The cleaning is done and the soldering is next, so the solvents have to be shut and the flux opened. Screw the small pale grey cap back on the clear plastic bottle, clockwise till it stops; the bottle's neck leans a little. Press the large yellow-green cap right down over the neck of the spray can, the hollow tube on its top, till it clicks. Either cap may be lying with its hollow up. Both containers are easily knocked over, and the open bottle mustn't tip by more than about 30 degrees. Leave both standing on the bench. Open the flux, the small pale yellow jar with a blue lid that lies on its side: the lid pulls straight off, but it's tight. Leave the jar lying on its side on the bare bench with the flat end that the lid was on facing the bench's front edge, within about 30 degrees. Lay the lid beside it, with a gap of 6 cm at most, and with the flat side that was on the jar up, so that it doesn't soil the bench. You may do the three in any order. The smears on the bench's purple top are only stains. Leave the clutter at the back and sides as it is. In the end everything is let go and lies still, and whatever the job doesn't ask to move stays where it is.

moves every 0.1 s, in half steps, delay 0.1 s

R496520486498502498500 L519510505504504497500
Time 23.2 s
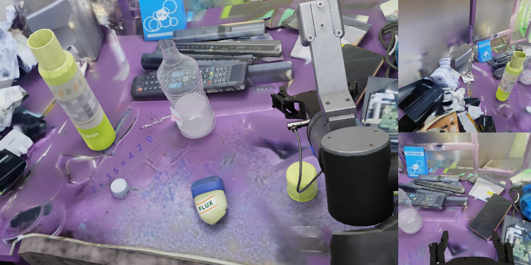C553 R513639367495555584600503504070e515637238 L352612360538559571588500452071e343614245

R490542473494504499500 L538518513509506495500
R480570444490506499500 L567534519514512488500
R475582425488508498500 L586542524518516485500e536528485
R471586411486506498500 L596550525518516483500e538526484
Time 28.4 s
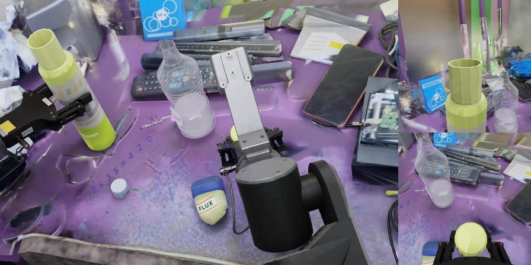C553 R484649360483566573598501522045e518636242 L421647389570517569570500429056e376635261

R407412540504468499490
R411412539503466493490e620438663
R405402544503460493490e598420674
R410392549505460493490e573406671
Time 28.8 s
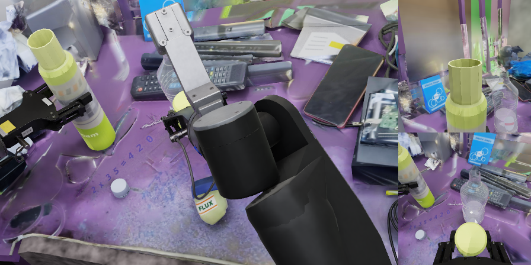C553 R464635365465565567590504543045e530629265 L421647389570517569570500429056e376635261

R425390553507464493490
R430396548507466495490
R430398544506464497490
R428400545504464497490e507382604
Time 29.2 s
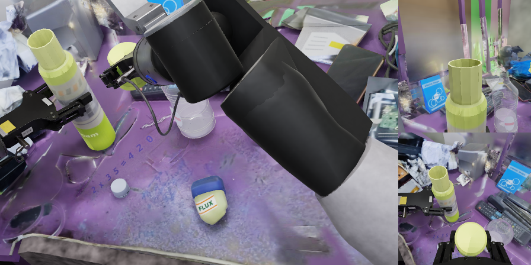C553 R450618372451565558578502563045e537613290 L421647389570517569570500429056e376635261

R428402545504466497490
R416420548506476497490
R404440552504484499490
R397482541502490500490e437434555
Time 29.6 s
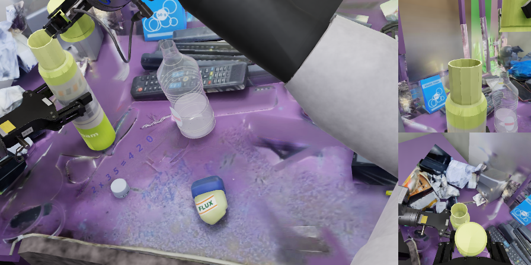C553 R434602381440564548563501578045e533593307 L421647389570517569570500429056e376635261

R407512540e441450541
R443538522
R471544510
R491530505
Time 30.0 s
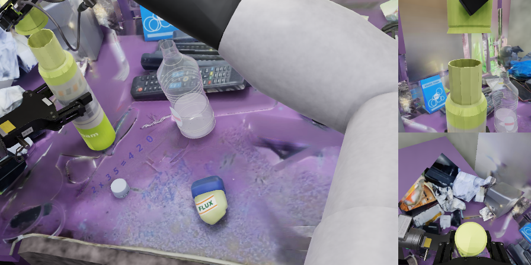C553 R419604387439563547561500580045e524586314 L421647389570517569570500429056e376635261

R496516501e500494502
Re502490502
R502502502
hold
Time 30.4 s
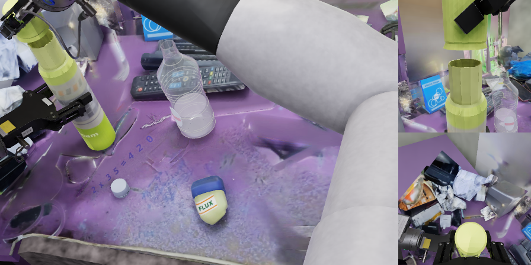C553 R418606387439564546560500580045e523586314 L421647389570517569570500429056e376635261

hold
hold
R502510500
R504518499
R504522499498500498490
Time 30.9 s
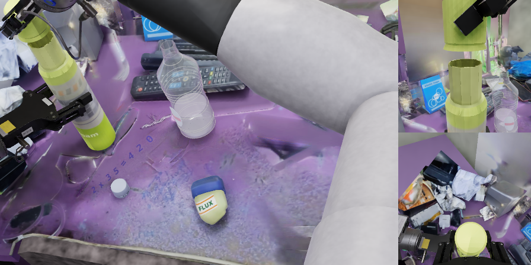C553 R418607388439564547561500579045e524585314 L421647389570517569570500429056e376635261

R502522498e510484501
R502520498e510482503
R507516503
R500518500
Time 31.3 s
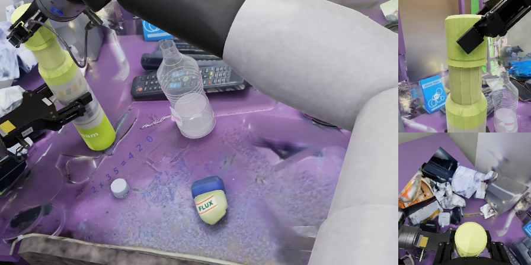C553 R419611387439564547561500579045e525584314 L421647389570517569570500429056e376635261

R498522500
R500520498
R500508498
R500504498e502492502
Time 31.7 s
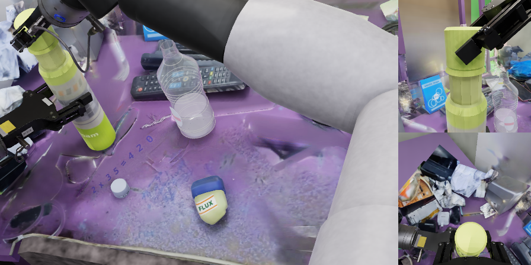C553 R418613388439564547561500579045e525585314 L421647389570517569570500429056e376635261

R500504498
hold
hold
hold
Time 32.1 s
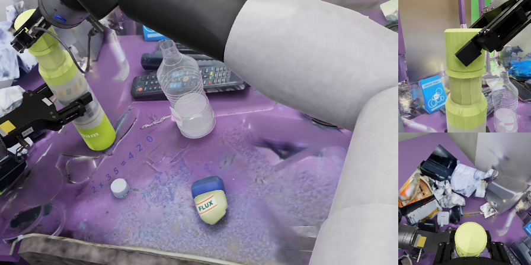C553 R418614388439564547561500579045e525584314 L421647389570517569570500429056e376635261

R500514500
R500528500
R500538500
R500538500
R500532500
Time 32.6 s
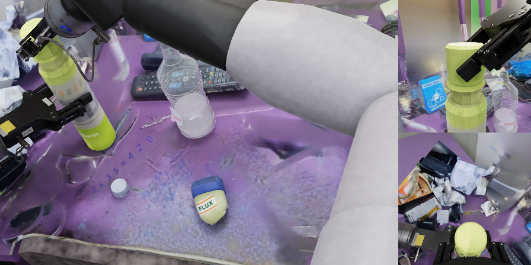C553 R418618388439565546561500580045e526585314 L421647389570517569570500429056e376635261

R500526500
R500522500
R500526500
R502532500
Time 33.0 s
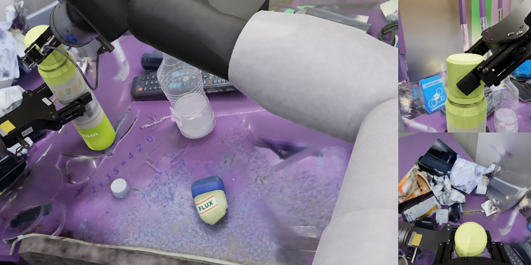C553 R418621388439564547560500580045e526587313 L421647389570517569570500429056e376635261

R504538497
R504528497
R506528497
R506514497497502494490 L504500497
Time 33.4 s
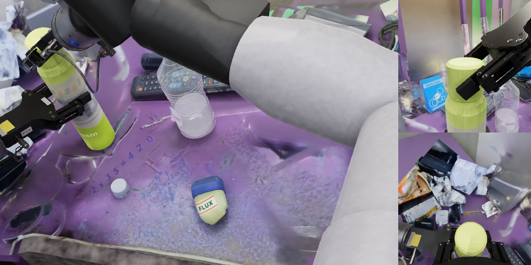C553 R418623388438563547560500580045e526588313 L421647389570517570571500429056e376635261

R506500497497502494490 L504500497
R506500497
hold
hold
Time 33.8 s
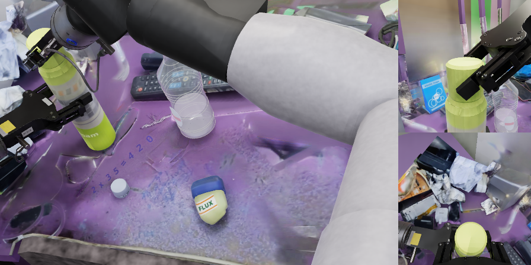C553 R418623388440565547561500579045e525587313 L421647389570517569570501429056e376635261

hold
R500502500500500500525 L498500500498500500516
R500502500500500500526 L498500500498500500516
R500500500500500500523 L498500500500500500514
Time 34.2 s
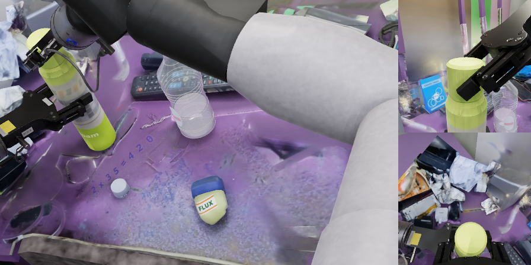C553 R418623388440565546561500579055e525587313 L421647389570518569570500429062e376635261

R500498500500500500507
hold
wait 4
R513482490 L484496486
R527468478 L467492470
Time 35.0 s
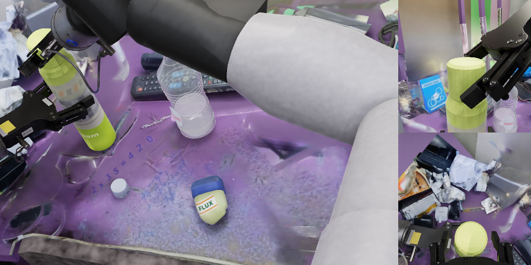C553 R419623387440565546561500579069e526587313 L421647388570517569570500428070e375635260

R541492460502504500500 L452488448
R547524445502508500500 L446486435
R537574432498510500500 L460486421
R527598436498512502500 L477488412
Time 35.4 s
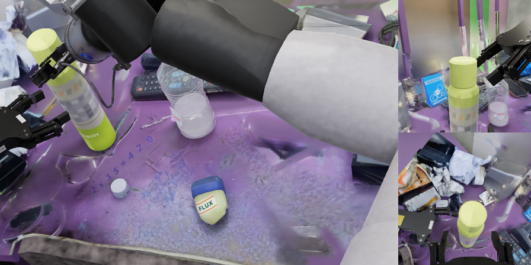C553 R426623380442565550564498577069e534591308 L412644378570517569570500429070e372633251

R522616430496512501500 L493492424
R522616428496512501500 L496496444
R522612426496512501500 L500496472
R523612424496514501500e514566431 L501498490
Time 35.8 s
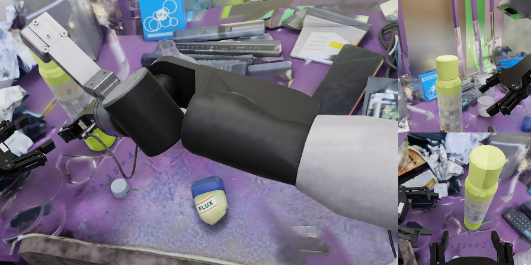C553 R431643368447564556572499570069e540603297 L410643365570518569570500429070e371630238

R522604426496514501500e510562432
R518600425494512501500
R514574441496508501500
R512556456496506501500
